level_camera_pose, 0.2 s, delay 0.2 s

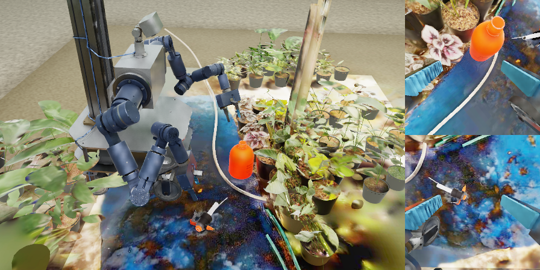R -28 1070 1142, 31 95 -1, -10 2 -100, 92. L 189 1121 1823, 29 85 -44, -70 -12 -70, 91. Camera 1410, 0 56 83, 100 0 0
R493767536531595499490502400092 L547780706529585456430488430091

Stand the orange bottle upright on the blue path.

R493767536531595499490502400091 L550785687529572437414492450091
